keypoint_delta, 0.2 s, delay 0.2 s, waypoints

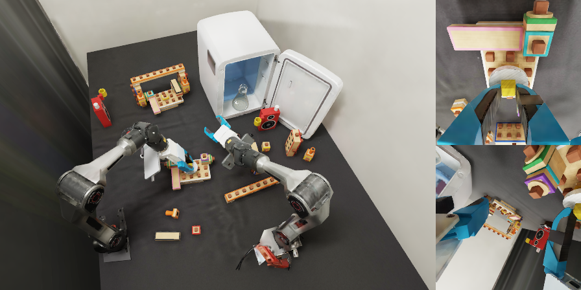R -7 895 633, -31 60 74, -66 43 -62, 55. L -100 945 464, 34 94 4, -15 1 99, 19. Camera 1030, 1 86 51, 100 -1 0

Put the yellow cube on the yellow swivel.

R500500500503498503497502497 L498505500503500485498501522
